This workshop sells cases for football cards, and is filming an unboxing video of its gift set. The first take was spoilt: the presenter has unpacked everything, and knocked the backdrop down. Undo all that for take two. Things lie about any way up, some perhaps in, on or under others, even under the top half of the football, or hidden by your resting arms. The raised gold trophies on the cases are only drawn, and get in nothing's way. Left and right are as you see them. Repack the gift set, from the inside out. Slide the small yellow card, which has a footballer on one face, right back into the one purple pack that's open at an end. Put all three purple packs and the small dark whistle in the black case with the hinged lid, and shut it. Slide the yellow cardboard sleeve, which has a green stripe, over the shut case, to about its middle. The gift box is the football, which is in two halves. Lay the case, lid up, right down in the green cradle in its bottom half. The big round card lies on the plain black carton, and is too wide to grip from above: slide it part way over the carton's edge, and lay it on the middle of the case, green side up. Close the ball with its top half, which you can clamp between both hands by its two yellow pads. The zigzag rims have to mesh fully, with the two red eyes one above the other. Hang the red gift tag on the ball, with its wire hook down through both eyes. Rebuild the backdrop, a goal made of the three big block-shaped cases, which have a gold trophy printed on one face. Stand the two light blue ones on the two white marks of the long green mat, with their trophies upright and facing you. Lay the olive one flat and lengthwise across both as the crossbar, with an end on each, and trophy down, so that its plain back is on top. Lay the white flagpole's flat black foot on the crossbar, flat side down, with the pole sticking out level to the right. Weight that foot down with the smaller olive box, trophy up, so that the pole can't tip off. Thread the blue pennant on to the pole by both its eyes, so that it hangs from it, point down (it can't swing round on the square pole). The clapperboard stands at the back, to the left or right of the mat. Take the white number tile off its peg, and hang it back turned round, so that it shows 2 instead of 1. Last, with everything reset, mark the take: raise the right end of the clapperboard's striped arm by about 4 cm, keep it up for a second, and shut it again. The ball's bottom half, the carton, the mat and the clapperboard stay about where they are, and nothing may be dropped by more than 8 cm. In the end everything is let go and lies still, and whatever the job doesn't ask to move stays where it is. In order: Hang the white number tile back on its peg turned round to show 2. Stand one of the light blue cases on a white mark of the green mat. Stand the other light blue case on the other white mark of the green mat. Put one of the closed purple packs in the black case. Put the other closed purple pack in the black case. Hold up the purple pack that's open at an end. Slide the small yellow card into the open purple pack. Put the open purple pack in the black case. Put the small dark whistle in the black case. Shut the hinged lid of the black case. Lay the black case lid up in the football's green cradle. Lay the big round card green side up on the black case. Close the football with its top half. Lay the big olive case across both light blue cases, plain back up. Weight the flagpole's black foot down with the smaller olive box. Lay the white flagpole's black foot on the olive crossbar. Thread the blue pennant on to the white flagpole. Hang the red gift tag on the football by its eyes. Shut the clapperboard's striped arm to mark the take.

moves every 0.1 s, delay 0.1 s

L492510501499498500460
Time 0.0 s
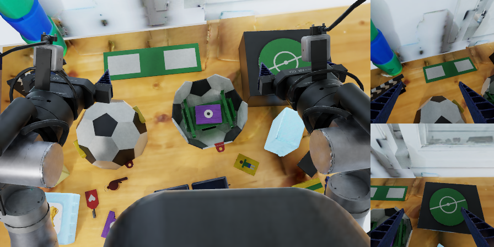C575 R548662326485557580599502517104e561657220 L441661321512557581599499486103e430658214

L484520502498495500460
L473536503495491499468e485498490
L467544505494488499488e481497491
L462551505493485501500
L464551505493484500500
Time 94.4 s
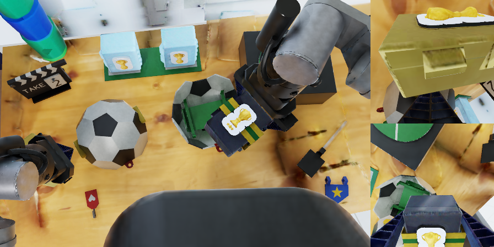C575 R529678305495600499554502416090e589609269 L422709285508594532437479575000e416653196

R475510518500526496490
R485518509501522495490
R495525501500512497490
R496527499499504500490
R500523499e497506499
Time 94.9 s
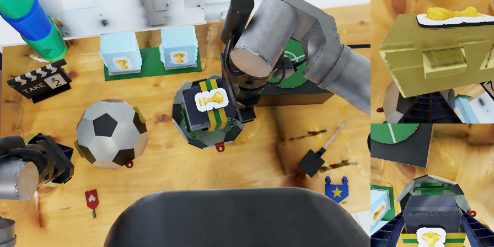C575 R522687310500600500525500403090e578612274 L422709285508594532437479575000e416653196

R499517499
R499508500
R499503500
hold
hold
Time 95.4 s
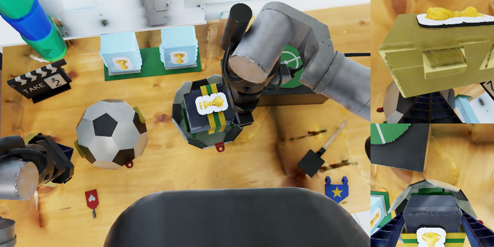C575 R522692310500600499525499403090e577614273 L422709285508594532437479575000e416653196

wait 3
R499502501
R498505501501499499490
R498506501
R499506501
R500506501
R500505500
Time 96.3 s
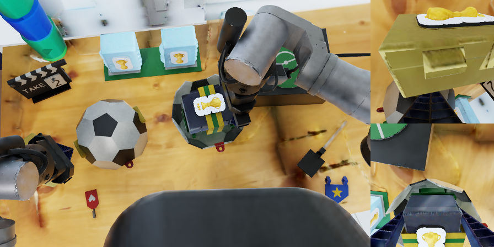C575 R521694311501600500525500403090e576615273 L422709285508594532437479575000e416653196

R500505500
R500506500
R500505500
R500504500
R500506500
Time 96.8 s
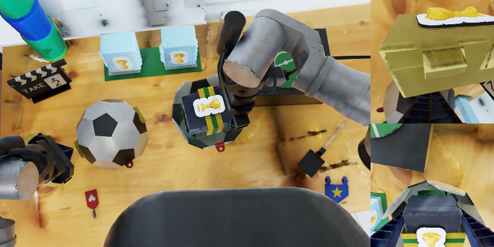C575 R521696311501600500526500403090e575616273 L422709285508594532437479575000e416653196

R500505500
R500500500
hold
R500500500
R501499499
R501498499
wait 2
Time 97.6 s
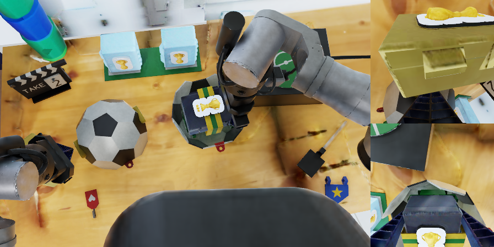C575 R521696311500600500526500403090e575616273 L422709285508594532437479575000e416653196

hold
hold
hold
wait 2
R500500500500500500514
R500500500500500500514
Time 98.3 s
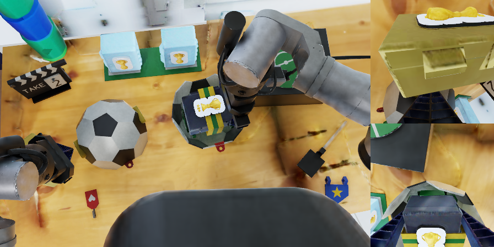C575 R521696311501600500526500403090e576616273 L422709285508594532437479575000e416653196

R500500500500500500512
hold
hold
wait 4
R500488500
R500476500
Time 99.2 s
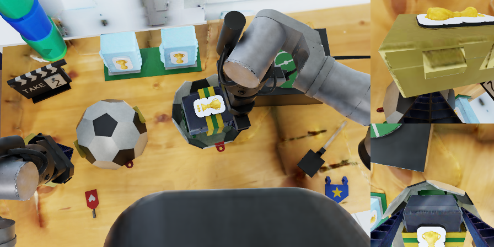C575 R521695310501600499525499403102e578615273 L422709285508594532437479575000e416653196

R506468504503501501500
R513467505505501502500
R533486509511504503500
R548506513516506505500
R558518510517507505500
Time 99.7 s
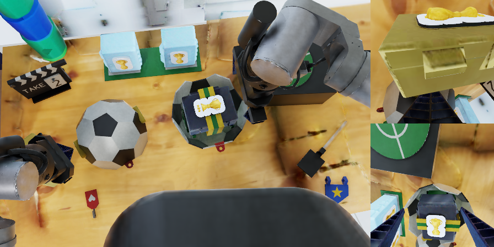C575 R534686315497599515519516403102e590610266 L422709285508594532437479575000e416653196

R555517510518507505500
R549513514519508503500e536506454
R545511518519508501500e525509459
R531512517516506501500
R525514514512505500500
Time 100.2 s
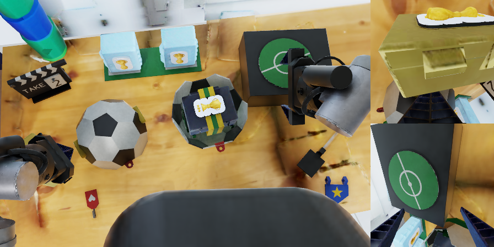C575 R558692325497587548506549413102e608612247 L422709285508594532437479575000e416653196

R511515507506503500500
R503515501
R498509499
R500504499
hold
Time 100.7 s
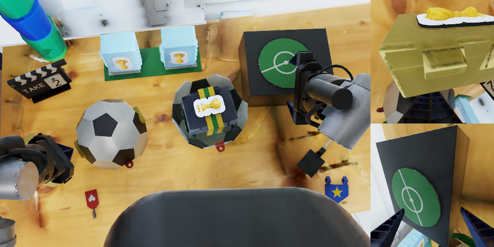C575 R561696327499585553503553415102e609616243 L422709285508594532437479575000e416653196

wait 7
R498508499
R497515499499499501500
R498517498
R501514500
R500512499
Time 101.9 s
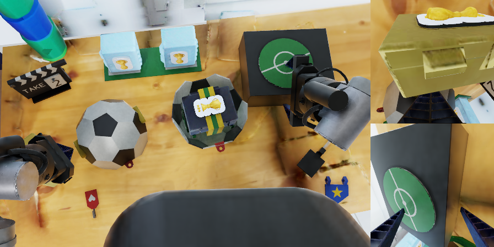C575 R560702327497585553503553415102e608618243 L422709285508594532437479575000e416653196

R500512499
R501507493
R502505485
R502505479
R503505479
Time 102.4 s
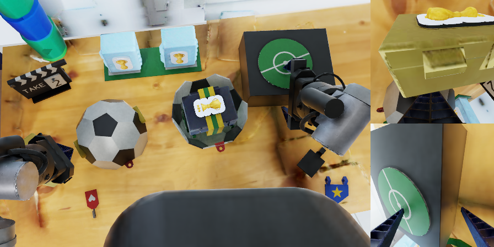C575 R560704324497584554504554416104e608620240 L422709285508594532437479575000e416653196

R503505478
R503505478e505503485
R503504478e504503485
R503504479
R502505479
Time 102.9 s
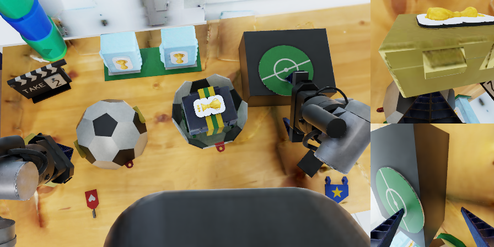C575 R560703316497584554504554416104e610620235 L422709285508594532437479575000e416653196

R503505479
R503504480
R503504481
R503496487
R503487492499500500500
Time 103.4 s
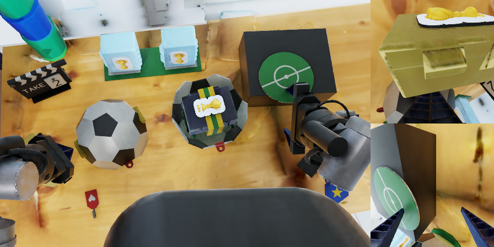C575 R560703309497585553504553415104e613617229 L422709285508594532437479575000e416653196

R501486497505494507500
R498488499510487514500
R503496494513484516460
R503496495516484517460
R504498490521492512460
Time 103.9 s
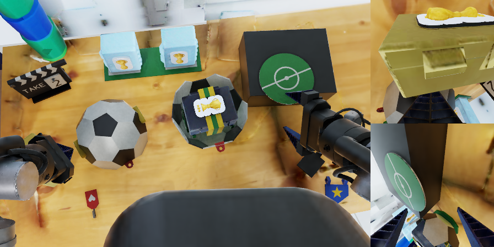C575 R557697307464568564506570429072e614614217 L422709285508594532437479575000e416653196

R505498490526500508468
R502500487528507505481
R506501490528512500492
R503501489526516499500
R504502490524518498500
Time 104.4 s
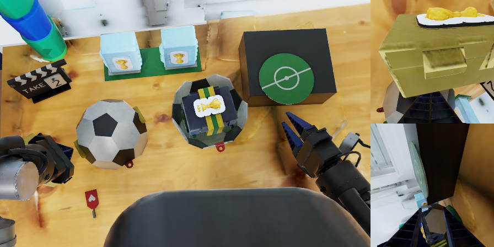C575 R557696303469526592499596473040e594636189 L422709285508594532437479575000e416653196

R503503491519516498500e434529482
R503504493515514498500e451520496
R503503495511510498500
R501502497507507499500
R502500500504503499500
